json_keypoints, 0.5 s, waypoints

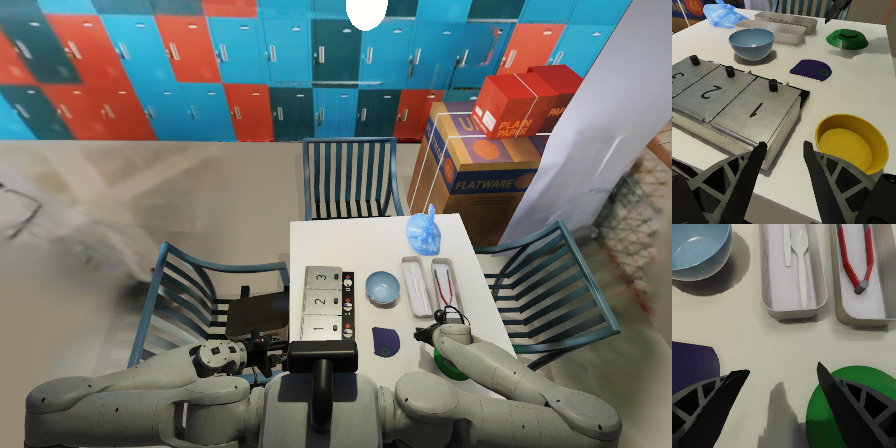R 313 -357 96, 48 -1 -88, -1 -100 0, 62. L 245 113 140, 35 -74 -58, -90 -43 0, 35. Camera -123 -10 1219, 62 -2 -78, -1 -100 2
{"right": {"points": [255.5, -355.9, 201.7, 313.3, -315.4, 96.3, 312.5, -397.8, 96.4]}, "left": {"points": [202.7, 201.0, 209.3, 219.9, 100.8, 139.8, 269.8, 124.5, 139.8]}}

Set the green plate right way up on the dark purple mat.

{"right": {"points": [184.2, -428.3, 196.4, 249.6, -380.5, 95.6, 249.0, -476.7, 95.5]}, "left": {"points": [202.8, 201.0, 209.2, 219.5, 100.7, 139.8, 270.2, 124.7, 139.8]}}
